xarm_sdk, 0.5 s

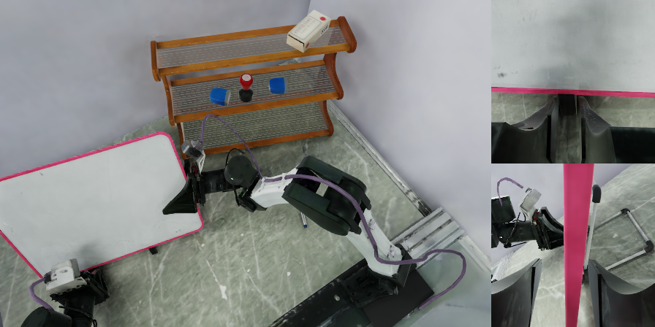R 415 81 130, 28 95 17, 80 -13 -58, 46. L 382 335 19, 88 -13 -45, -15 -99 0, 16. Camera 153 10 767, 36 -21 -91, -51 -86 0
right.set_servo_cartesian([415.5, 81.1, 129.7, -74.0, -52.8, -29.1])
right.set_gripper_position(447)
left.set_servo_cartesian([381.8, 335.4, 18.9, -180.0, -63.2, -8.6])
left.set_gripper_position(151)

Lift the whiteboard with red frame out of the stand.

right.set_servo_cartesian([419.8, 80.6, 123.9, -75.6, -52.2, -28.8])
right.set_gripper_position(441)
left.set_servo_cartesian([382.0, 335.2, 18.9, -179.9, -63.2, -8.8])
left.set_gripper_position(0)
